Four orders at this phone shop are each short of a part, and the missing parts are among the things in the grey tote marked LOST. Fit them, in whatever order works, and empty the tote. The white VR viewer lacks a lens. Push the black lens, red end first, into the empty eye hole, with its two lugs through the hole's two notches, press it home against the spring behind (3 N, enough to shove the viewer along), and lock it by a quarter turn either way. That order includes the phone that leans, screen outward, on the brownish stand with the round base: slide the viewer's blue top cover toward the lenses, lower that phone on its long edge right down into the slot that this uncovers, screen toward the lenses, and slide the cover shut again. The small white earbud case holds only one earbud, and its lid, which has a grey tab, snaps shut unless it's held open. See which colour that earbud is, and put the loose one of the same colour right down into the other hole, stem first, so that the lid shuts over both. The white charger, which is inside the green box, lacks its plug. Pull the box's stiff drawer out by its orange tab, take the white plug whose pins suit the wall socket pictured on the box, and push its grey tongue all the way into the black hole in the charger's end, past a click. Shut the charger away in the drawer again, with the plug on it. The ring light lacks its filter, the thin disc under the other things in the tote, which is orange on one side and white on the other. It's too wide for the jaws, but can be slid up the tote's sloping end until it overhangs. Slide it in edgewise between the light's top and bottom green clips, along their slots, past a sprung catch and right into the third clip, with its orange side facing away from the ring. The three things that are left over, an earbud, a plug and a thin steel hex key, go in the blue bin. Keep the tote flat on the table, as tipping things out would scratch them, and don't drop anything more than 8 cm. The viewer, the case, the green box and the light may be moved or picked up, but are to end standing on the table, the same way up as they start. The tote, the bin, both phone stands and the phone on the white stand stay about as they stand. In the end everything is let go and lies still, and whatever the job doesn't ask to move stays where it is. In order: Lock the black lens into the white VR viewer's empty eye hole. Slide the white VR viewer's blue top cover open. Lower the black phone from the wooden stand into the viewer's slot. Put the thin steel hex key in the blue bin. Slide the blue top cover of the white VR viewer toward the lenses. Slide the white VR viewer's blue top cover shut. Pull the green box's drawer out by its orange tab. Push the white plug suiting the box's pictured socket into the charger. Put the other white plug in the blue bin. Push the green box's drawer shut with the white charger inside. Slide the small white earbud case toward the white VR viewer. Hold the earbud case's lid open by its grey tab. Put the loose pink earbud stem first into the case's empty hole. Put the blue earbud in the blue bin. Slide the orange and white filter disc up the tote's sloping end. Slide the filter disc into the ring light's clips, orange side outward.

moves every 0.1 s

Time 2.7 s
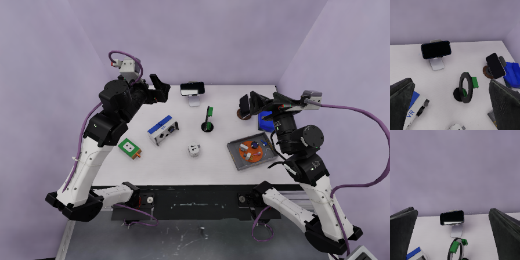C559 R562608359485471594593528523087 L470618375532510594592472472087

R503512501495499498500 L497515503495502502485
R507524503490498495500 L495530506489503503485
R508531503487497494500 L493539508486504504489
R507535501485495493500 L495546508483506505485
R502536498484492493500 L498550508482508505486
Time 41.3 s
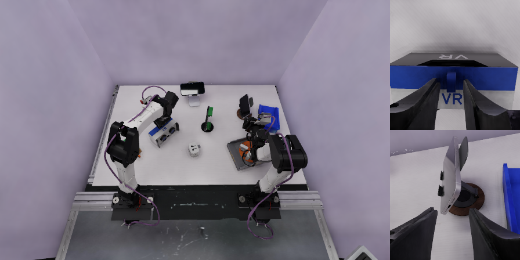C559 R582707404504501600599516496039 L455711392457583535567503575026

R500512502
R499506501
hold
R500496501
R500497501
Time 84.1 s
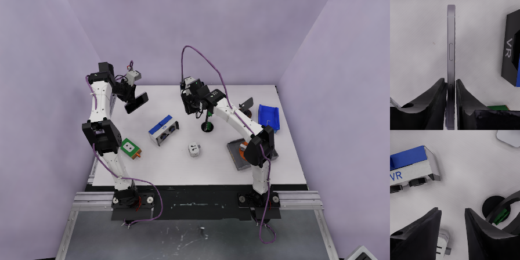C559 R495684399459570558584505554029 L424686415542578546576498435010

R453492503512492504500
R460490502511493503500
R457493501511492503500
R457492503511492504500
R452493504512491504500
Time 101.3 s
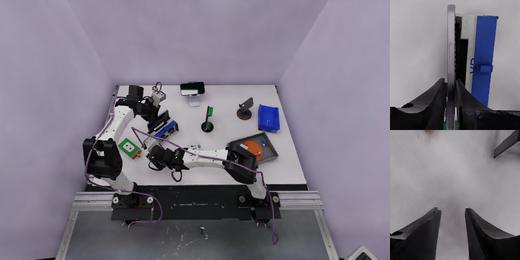C559 R457720344443568546560495580029 L454697394542578546574499433010

R501495493501500503500 L500497494500504499491
R498490494502500505500 L500497494500504499491
R499489493502500506500 L500497494500504499491
R500489493502500506500 L499497495500503499491
R498485493502500507500 L499498495499503499491
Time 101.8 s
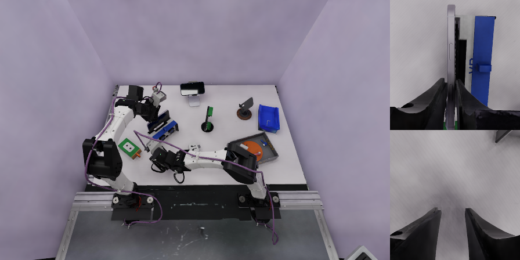C559 R460725343446571545560494580029 L454697393544577546573499432010

R494479495502500508500 L499499495
R491476496503500508500 L498499496
R491476496503500508500 L498499498
R492478496503500507500 L498499500
R492478496502500507500 L499498501
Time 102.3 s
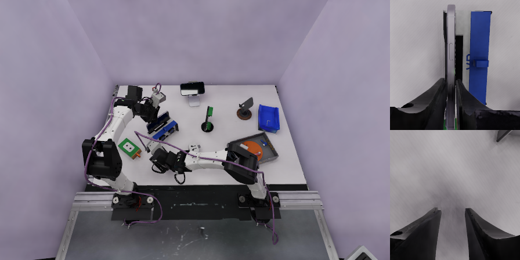C559 R460724342444569545559495580029 L454697392545578543572498430010

R493480497502500507500 L500498502
R496487500502501505500 L500498502
R499496502 L500498502
R501504502 L500498502
R502506500 L500498502
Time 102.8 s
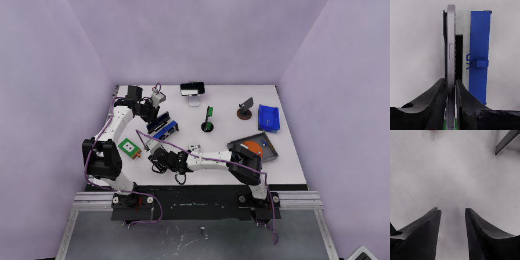C559 R458718341440564547560497580029 L454697392545578543572497430010

R502506500 L500498502
R502506499 L500498502
R501505499 L500498502
R500504500 L500498502
R500504500 L500498502
R500503500 L500498502
R500503500 L500498502
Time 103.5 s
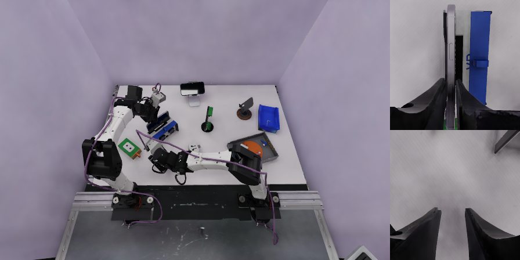C559 R458718341440565547560497580029 L454697392545578544572498430010

R500503500 L500499501
R500503500
R500503500
R500503500
R500503500
R500503500
R500502500
hold
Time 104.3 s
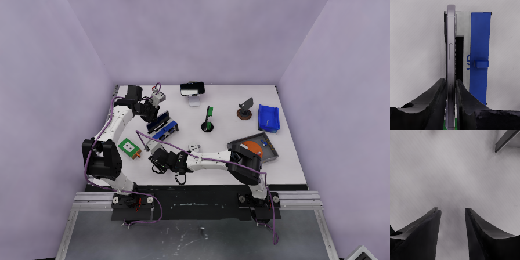C559 R458719341441565547560497580029 L454697392545578544572498430010

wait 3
L502503501
L503506501501500500491
L503508501
L503511500
L503513498
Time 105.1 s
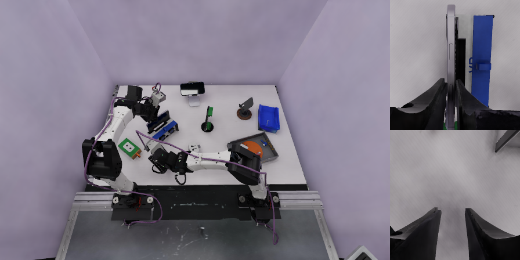C559 R458719341441565547560497580029 L454697393545577546572499430010

L503513498
L502514498
L502516497
L502522496
L503526495
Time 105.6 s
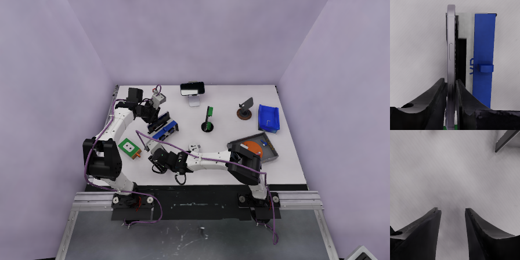C559 R458719341441565547560497580029 L454701393545577546572499430010

L503531496
L503533498
L503525499
L503525500
L503525500
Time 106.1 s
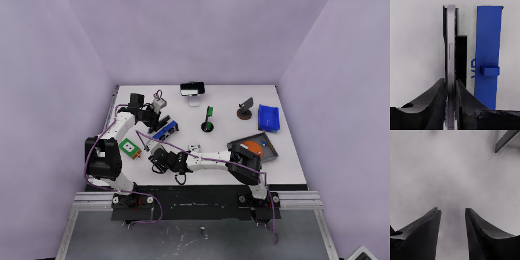C559 R458719341441565547560497580029 L454708392545576546572500430010

L503528499
L503526498
L503525498497500501491
L503526498497500501491
L502528497496500501491
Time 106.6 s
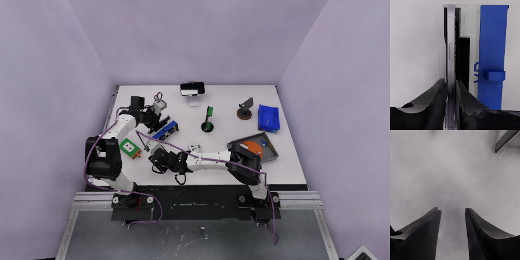C559 R458719341441565547560497580029 L454711393545575548572501430010

L502527496495500501491
L502527496495500501491
L502528496495500501491
L502529496495500501491
L502529495494500501491
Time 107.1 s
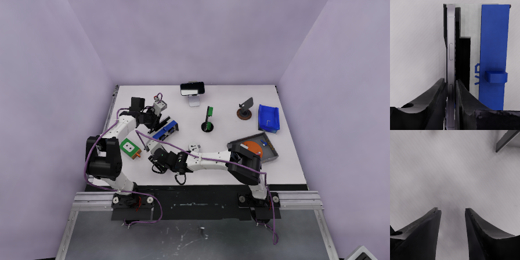C559 R458719341441565547560497580029 L454712393546574549572502431010

L502529494494500501491
L501529494493500501491
L501529494493500501491
L501529493493500501491
L502529493493501501491
L501528493493500502491
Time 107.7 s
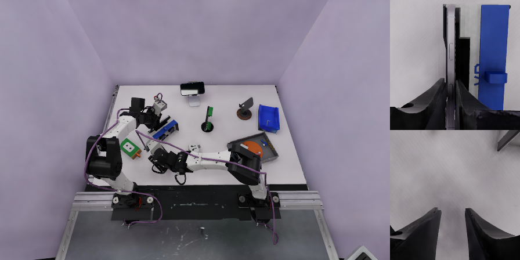C559 R458719341441565547560497580029 L454714394546574549572501431010

L501527492492500502491
L501514494496500502491
L501503496
L501503496
L501503495
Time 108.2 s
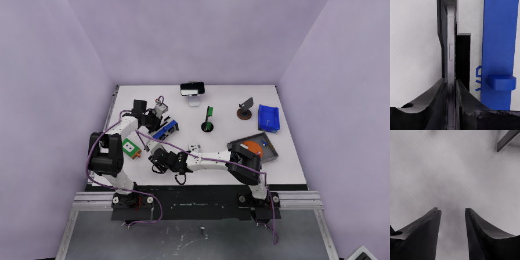C559 R458719341441565547560497580029 L454718393545576546572500431010

L500503495
L500503495
L500502495
L500502495
L499502495
L499502495
L499502496
L499502496
L499502496497500500514
L499502496
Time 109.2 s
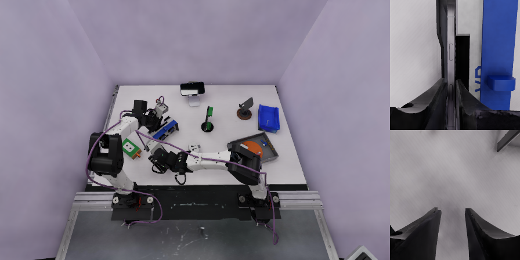C559 R458719341441565547560497580029 L454718393544577546572500431015

L499502496
L501500499499500499492
L501497504501501499491
L501497504502500499492
L500497504
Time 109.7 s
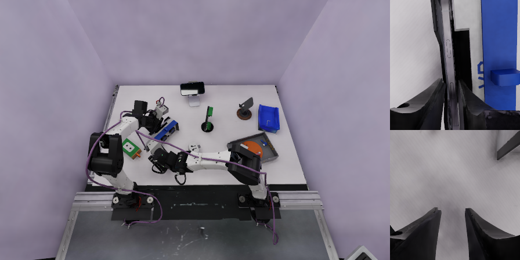C559 R458719341441565547560497580029 L454719391544578544572498430014

L500497504
L500497504
L500487504
L500476504
L501469505499500502500
L502463508497500505500
L504464511494500510507
L504474509490500514507
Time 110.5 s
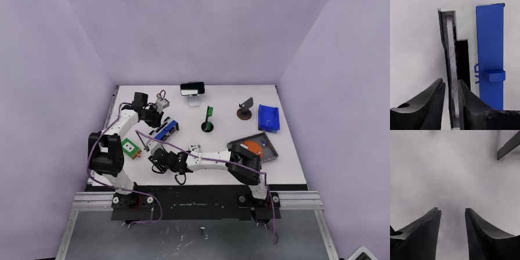C559 R458719341441565547560497580029 L456709394542581541571499430017

L505487500485499517511
L504492493484498517506
L505494485488497513512
L506494483493497509508
L505495483497497506506
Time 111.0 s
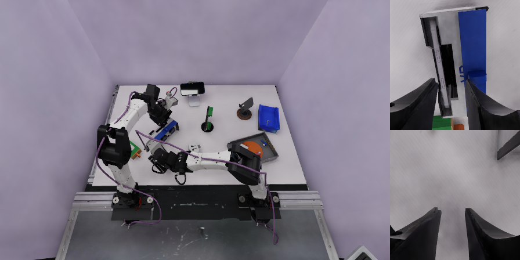C559 R458719341441565547560497580029 L461708392531592526570497429032

L505494489500497504500
L504492492502497503500
L504492493503497502500
L504492492503498501500
L505491493503498501500
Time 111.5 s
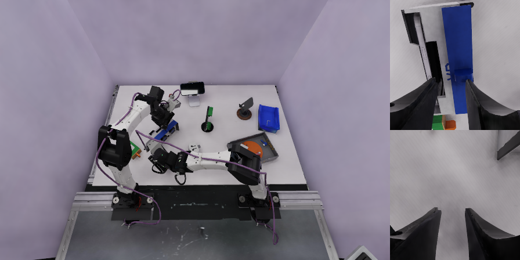C559 R458719341441565547560497580029 L463708388528593524571497430032

L505491494503498501500
L504491497504498501500
L503491498504499501500
L501490500504499501500
L499487503505499500500
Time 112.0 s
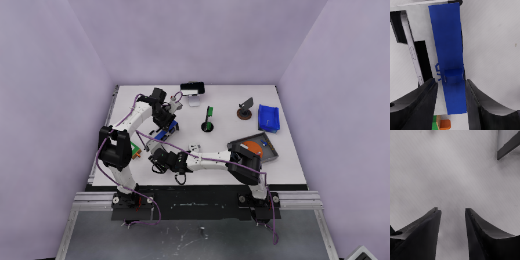C559 R458719341441565547560497580029 L465709386527593523571496430032

L499487504505498500500
L499487504505499500500
L499488503505499500500
L499490503505499500500
L500494503503499500500
L501499503
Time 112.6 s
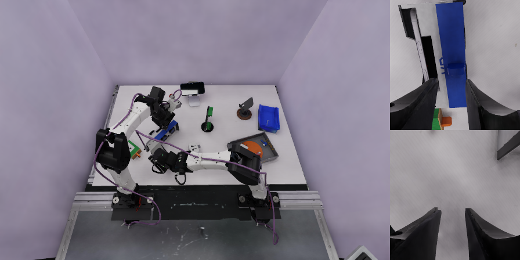C559 R458719341441565547560497580029 L464705386527592527572500431032

L501502502
L501503502
L501503502
L501503502
L501503501
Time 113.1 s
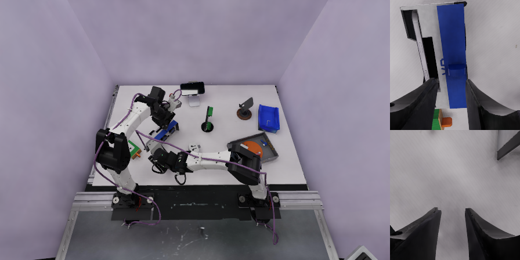C559 R458719341441565547560497580029 L464705387527592528572500431032

L501503501
L500503500
L500503500
L500503500
L502505500499498500500
L504507499499495500500
L505508498499493500500
L505509497499491501500
L503511498500493501500
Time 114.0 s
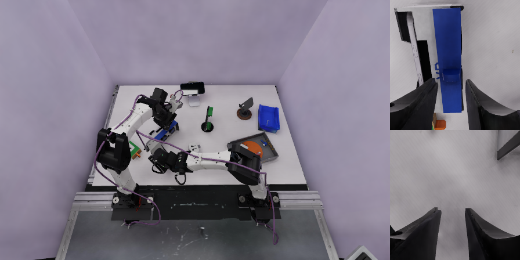C559 R458719341441565547560497580029 L466707386525592529576500435032

L501513500500494501500
L499515501500497500500
L498514502
L499511502
L499507502
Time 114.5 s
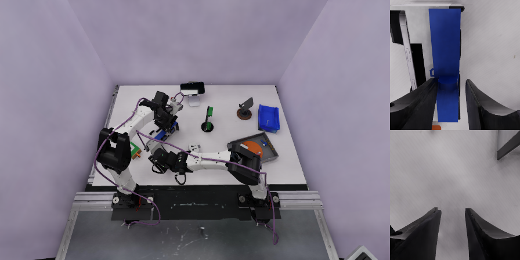C559 R458719341441565547560497580029 L467711386524592530578500437032

L499504502
L498503501
L498503500500499501468
L498503499500499501468
L498503499499499500478
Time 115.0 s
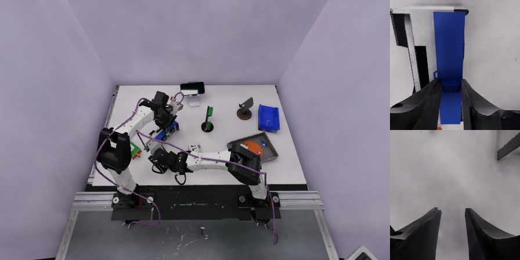C559 R458719341441565547560497580029 L467711386524592531578501437022

L499503498499499500479
L499503498499499500479
L494505502
L489506505
L486507508
L483507511
L482507512
L483507511
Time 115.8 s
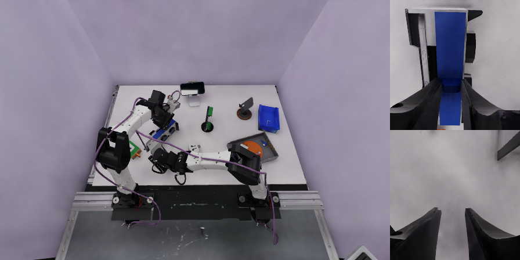C559 R458719341441565547560497580029 L463711389525591533579500438022

L486508508498501502490
L487508507497501502490
L488508506497501502490
L488508507497501502490
L488508506497501502490
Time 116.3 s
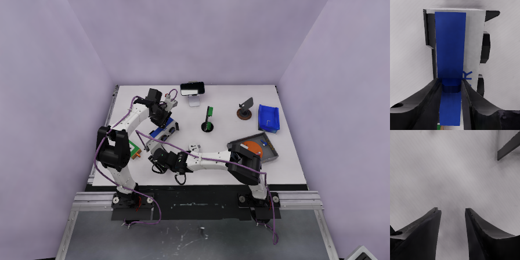C559 R458719341441565547560497580029 L460711392525591533579500439022

L488509506497501502490
L491509504497501502490
L492508503497501502490
L494509501497501502490
L494509501497501502490
L495509501497501502490
L494509501497501502490
L495509501497501502490
L495508501497501502490
L494509501497501502490
L495508501497501502490
L494509501497501502490
L495509501497501502490
L494509501497501502490
L493510502497501502490
L491511504497501502490
L491510504497501502490
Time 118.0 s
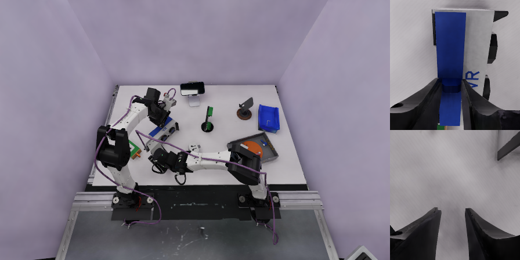C559 R458719341441565547560497580029 L459711393525591533579501439022

L492510503497501502490
L493511502496501502490
L494511501496501502490
L494510501496501502490
L494510501497501502490
L494510501497501502490
L494510501497501502490
L494511501497501502490
L494510501497501502490
L494510501497501502490
L494511501497501502490
L494511501497501502490
R487501507 L494510501497501502505
R474502514 L494511501497501502500
R462504520 L494511501497501502500
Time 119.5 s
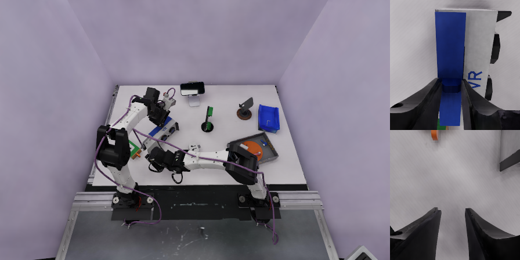C559 R452717343439563548560498580029 L458711393525591533579500439022

R473510514 L494510501497501502500
R478515515499500495500 L494510501497501502514
R478515518499501494500 L494510501497501502510
R468511523499501496500 L494509501497501502508
R479512519499500496500 L496509500497502502500
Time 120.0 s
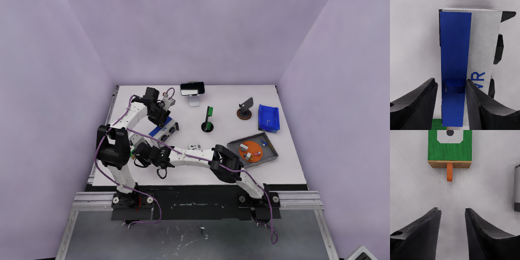C559 R436717348437562548560499580029 L457712394525591533579500439033

R482516518499500494500 L496498499497501502500
R481517518499500493500 L496487499497501502500
R470514521500500495500 L496476498497501502500
R481516516499500494500 L496475498
R499519510498500492500 L489472495498494501505
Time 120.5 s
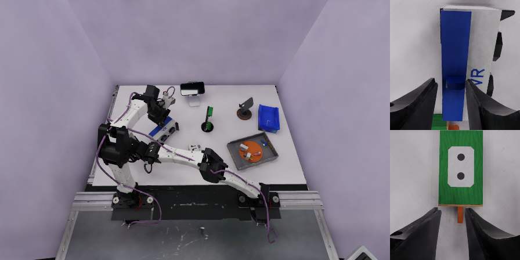C559 R423718354436560548560500580029 L457710394524592530580499439033

R512519505498500491500 L482474492496488500505
R513514505499500492500 L474478488494481500510
R509510506500500495500 L471478487494476500507
R507508506500500496500 L471480485495474500511
R506508506500500497500 L472480484495473499507
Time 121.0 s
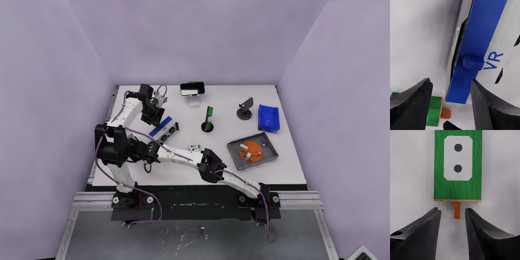C559 R425720354440564547560498580029 L448709391517595525591495459046

R506507506 L472481483496473499511
R504506504 L471482481496473499507
R503506501 L471484479495473500511
R502506498 L472485479495473500507
R501506497 L472487479495472500511
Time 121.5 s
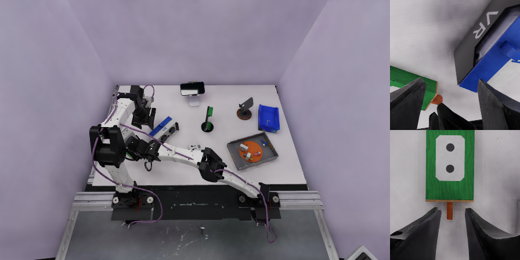C559 R426721356441565547560497580029 L438710386510597521599492491061

R500505497 L472489478494472500507
R499502498 L472490479494472500511
R499500498 L472491479495473500507
R499500498 L473493479495473500511
L473494478494473500507
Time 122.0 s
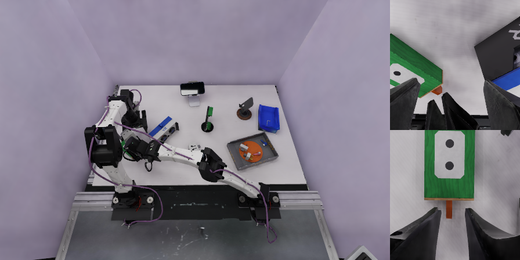C559 R426722355441566547560497580029 L427714380505599513597492525076

R498499499 L473494480495473500511
R498499499 L473495480495473501507
R499499499 L473499479494473501506
R499498499 L474500480493473501500
R499498500 L475501481493475501500
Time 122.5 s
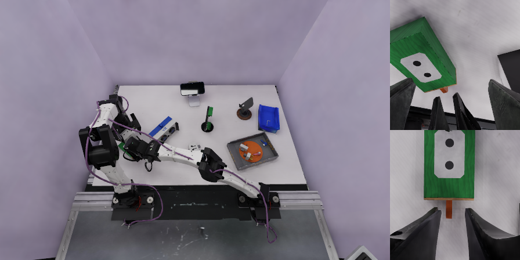C559 R426723355441566547560496580029 L417717374502600507583495555085

R499498500 L478503482493477501500
R499498501 L482505483493481500500
R499498501 L489502486494487500500
R499498501 L491501489495490500500
R499498500 L492500490496491501500
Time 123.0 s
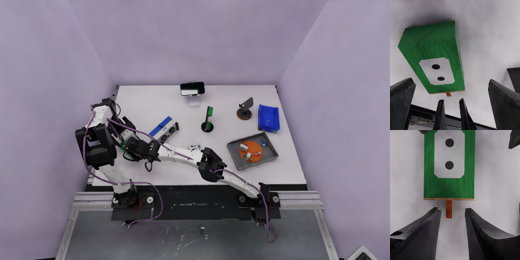C559 R426723355441566547560496580029 L411720371501600502571498571085

R499498500 L492501490496491501500
R499498500 L491501489496491501500
R499498500 L491501491496492501500
L490501492496492501500
R499498500 L490501493497492501500
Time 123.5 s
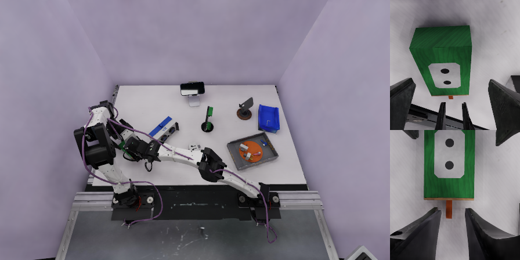C559 R426723355441566547560496580029 L409722369502600498564500577085

L493499494497494501500
L495496495498496501500
L497495496
L497494497
L497494497
L497494497
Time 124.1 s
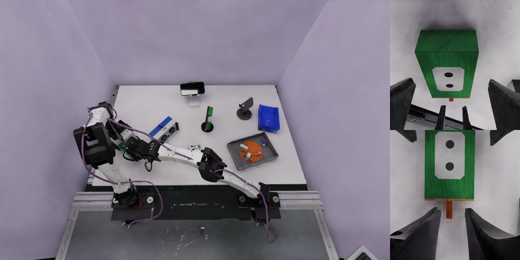C559 R426722356441566547560497580029 L408723368502600497561501579085

L497494497
L498494497
L499494499
L499495500
L499495502
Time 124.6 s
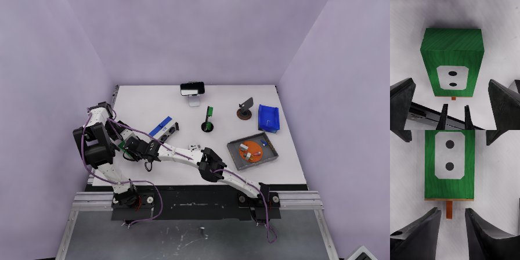C559 R426722356441566547560497580029 L408723367501600495560503580085

L499496502
L500497501
L500498501
hold
hold
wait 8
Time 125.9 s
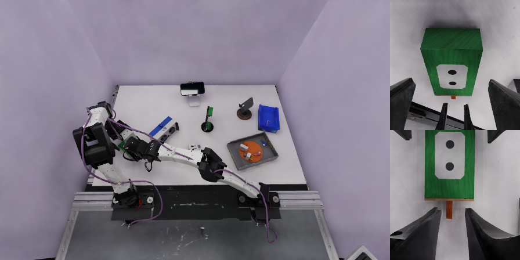C559 R426722356441566547560497580029 L407722368501600496560503580085

hold
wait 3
R499503498504500505500 L500509499
R498506496507500509500 L500516499500499500500
R498506495508500511500 L500521498
R491485498510501515500 L500524497
